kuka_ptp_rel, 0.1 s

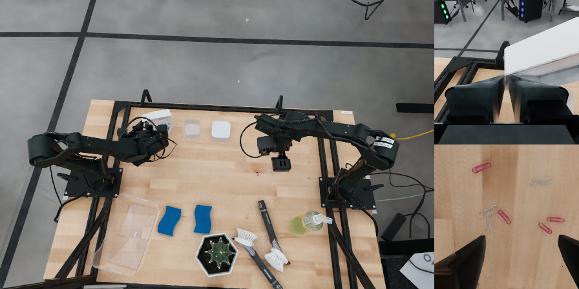R joints -26 93 65 -62 0 -30, 123 -209 107, -1 0 -100, 100 7 -1, 60. L joints 25 77 22 -3 -67 127, 236 320 107, 92 19 -33, 18 -98 -6, 4. Camera -253 18 1052, 39 0 -92, 5 -100 2

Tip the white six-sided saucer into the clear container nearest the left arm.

L: PTP_REL {A1 4.34, A2 -3.24, A3 3.51, A4 -7.05, A5 7.82, A6 1.28}
L: GRIP(0.0)
